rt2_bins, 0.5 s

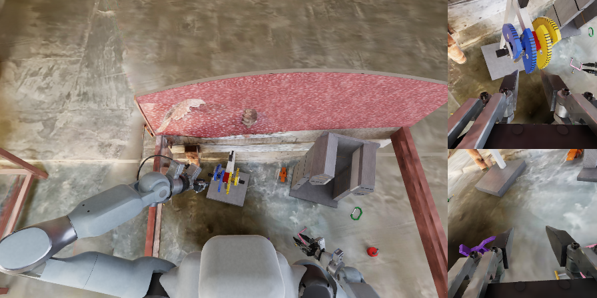R 179 -353 137, 64 54 -55, 40 -84 -37, 44. L 369 98 497, 29 -50 -82, -55 -78 29, 29. Camera 53 30 1549, 40 -1 -91, -1 -100 0

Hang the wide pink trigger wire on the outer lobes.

0 109 99 101 94 125 141 142 128 128 128 128 128 128 182
